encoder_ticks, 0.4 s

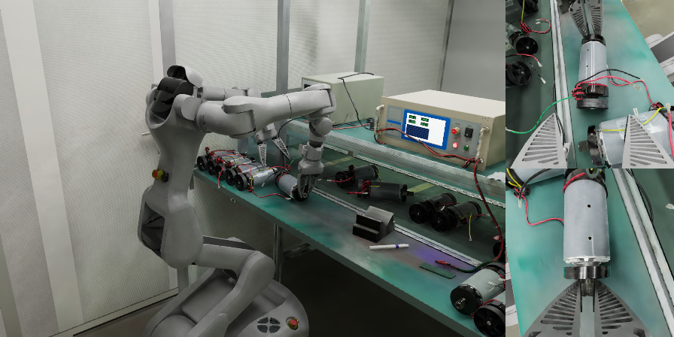R joints 30 -24 -117 -80 73 -53 33, 398 -44 54, 0 21 -98, 94 -33 -7, 21. L joints -14 50 94 -61 -24 -14 -73, 465 204 118, 5 -47 -88, -93 29 -20, 119. Base. Camera -919 -1244 815, 61 71 -34, 76 -65 0
2393,1779,715,1136,2880,1440,2426,21,1892,2615,3113,1351,1772,1886,1216,119,0,0,2048

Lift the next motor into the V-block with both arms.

2396,1777,719,1134,2881,1443,2425,8,1908,2597,3117,1365,1773,1883,1238,120,0,0,2048
